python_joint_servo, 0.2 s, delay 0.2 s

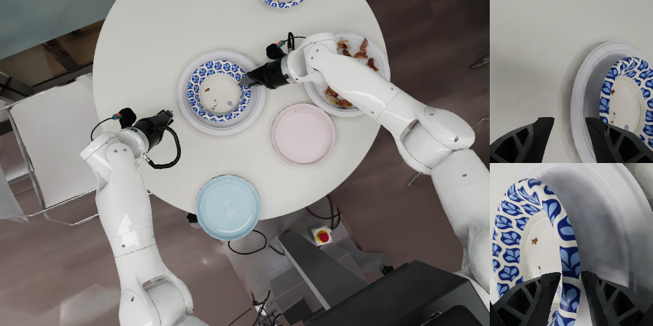R joints -42 -63 36 -51 115 47 -15, 584 -77 36, 34 63 -70, -18 -69 -71, 16. L joints 41 -59 -47 -57 -100 59 21, 597 162 87, 35 -46 -81, 2 -87 50, 26. Camera 305 84 971, 8 -5 -100, -50 -86 0
right.servo_j([-0.732, -1.105, 0.627, -0.887, 2.004, 0.826, -0.270])
right.gripper.move(0.016)
left.servo_j([0.715, -1.023, -0.821, -0.996, -1.745, 1.037, 0.361])
left.gripper.move(0.026)

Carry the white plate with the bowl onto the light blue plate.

right.servo_j([-0.749, -1.046, 0.647, -0.974, 2.057, 0.835, -0.325])
right.gripper.move(0.017)
